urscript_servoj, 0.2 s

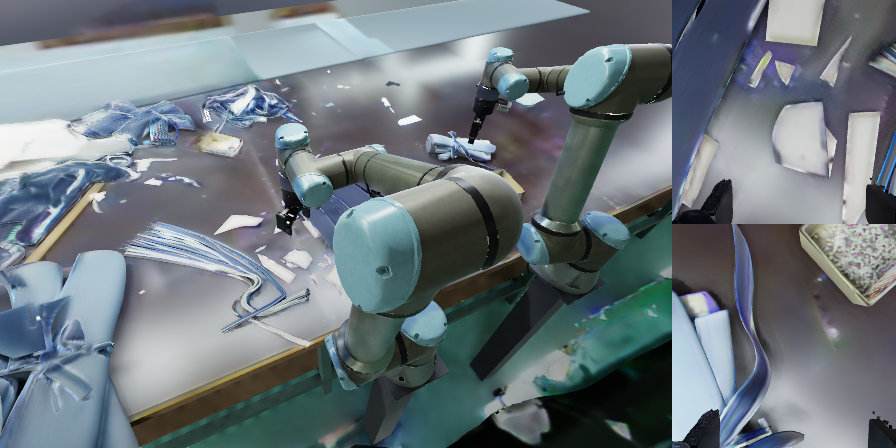R joints 69 -76 101 -116 -90 -57, 569 -373 143, -1 0 -100, -60 80 1, 87. L joints 88 -97 123 -121 -89 -33, 424 420 160, 7 2 -100, -52 85 -2, 81. Camera -227 612 888, 61 -30 -74, -44 -90 0
servoj([1.2112, -1.3197, 1.7644, -2.0228, -1.5739, -0.9976]) # right
rq_move(2) # right
servoj([1.5304, -1.6924, 2.1511, -2.1124, -1.5553, -0.5817]) # left
rq_move(20) # left

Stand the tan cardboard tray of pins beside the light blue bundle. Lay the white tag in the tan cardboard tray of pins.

servoj([1.1806, -1.4694, 1.9367, -2.0531, -1.5758, -0.7164]) # right
rq_move(0) # right
servoj([1.5610, -1.5836, 2.1408, -2.1561, -1.5730, -0.6385]) # left
rq_move(19) # left
